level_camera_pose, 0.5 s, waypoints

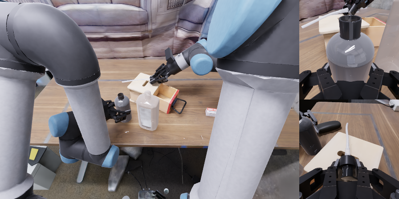R 14 465 594, -79 62 1, 1 0 100, 29. L -132 522 446, 64 43 64, 70 1 -71, 65. Camera 601, -1 72 69, 100 1 0
R503616399421562501501500600029 L467630362564543564570501429065

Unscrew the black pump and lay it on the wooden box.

R503617399421562500501500600060 L467630362564543564570501429085
